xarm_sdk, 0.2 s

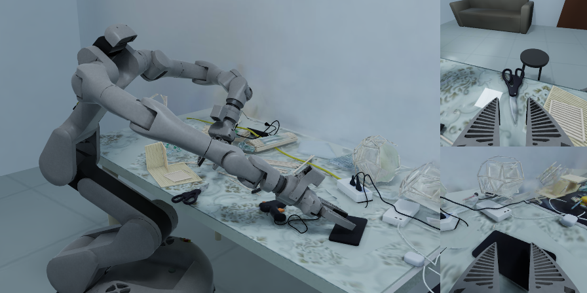R 854 -152 39, 78 36 -51, 42 -91 0, 63. L 337 16 88, -14 -72 -68, -98 19 -1, 55. Camera 970 -1610 792, -32 88 -34, 94 34 0
right.set_servo_cartesian([854.5, -151.7, 38.9, -179.7, -59.1, 24.3])
right.set_gripper_position(445)
left.set_servo_cartesian([337.4, 16.4, 88.2, -179.3, -47.5, -101.7])
left.set_gripper_position(391)

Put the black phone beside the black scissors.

right.set_servo_cartesian([855.3, -154.5, 30.4, -179.9, -59.1, 24.4])
right.set_gripper_position(447)
left.set_servo_cartesian([337.4, 16.4, 88.2, -179.4, -47.4, -101.6])
left.set_gripper_position(400)
